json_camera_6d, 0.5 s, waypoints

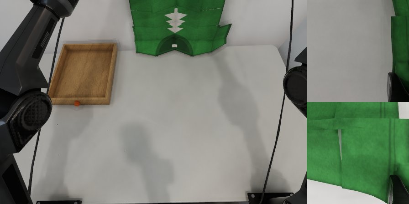R 181 -396 421, -8 -57 81, -3 -82 -58, 12. L -58 -397 449, 24 -71 66, 0 68 73, 12. Camera 621, -4 -49 -87
{"right": {"position": [0.181, -0.396, 0.421], "rotation": [-0.997, 0.068, -0.048, -0.028, -0.816, -0.578], "gripper": 0.012}, "left": {"position": [-0.058, -0.397, 0.449], "rotation": [0.972, 0.171, -0.162, 0.003, 0.679, 0.734], "gripper": 0.012}}

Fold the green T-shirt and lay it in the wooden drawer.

{"right": {"position": [0.185, -0.414, 0.382], "rotation": [-0.996, 0.067, -0.060, -0.010, -0.741, -0.672], "gripper": 0.000}, "left": {"position": [-0.066, -0.419, 0.407], "rotation": [0.973, 0.165, -0.161, 0.037, 0.578, 0.815], "gripper": 0.000}}
